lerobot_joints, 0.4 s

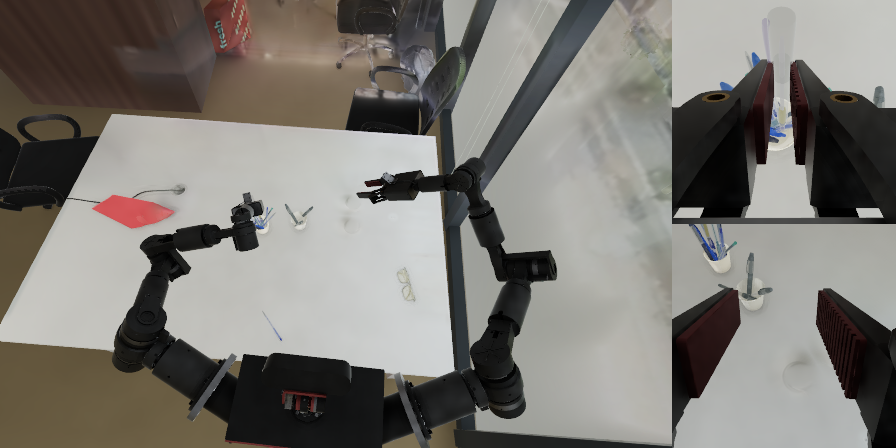R joints -37 47 85 -90 83 84 -17, 609 -88 362, 31 68 -67, 91 -43 -1, 47. L joints 29 62 -46 -104 -30 110 -92, 594 321 211, 59 17 -79, 35 -93 7, 10. Camera -91 -42 1367, 48 3 -88, 10 -99 2
{"right_j1.pos": -37.5, "right_j2.pos": 47.2, "right_j3.pos": 85.2, "right_j4.pos": -90.1, "right_j5.pos": 82.8, "right_j6.pos": 84.1, "right_j7.pos": -16.8, "right_grip.pos": 55, "left_j1.pos": 29.1, "left_j2.pos": 62.3, "left_j3.pos": -46.3, "left_j4.pos": -103.8, "left_j5.pos": -30.3, "left_j6.pos": 109.6, "left_j7.pos": -91.6, "left_grip.pos": 11}

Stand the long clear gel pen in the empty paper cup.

{"right_j1.pos": -36.8, "right_j2.pos": 47.3, "right_j3.pos": 85.0, "right_j4.pos": -89.2, "right_j5.pos": 82.8, "right_j6.pos": 84.5, "right_j7.pos": -17.2, "right_grip.pos": 57, "left_j1.pos": 30.9, "left_j2.pos": 62.3, "left_j3.pos": -45.5, "left_j4.pos": -103.7, "left_j5.pos": -29.1, "left_j6.pos": 107.8, "left_j7.pos": -92.2, "left_grip.pos": 5}
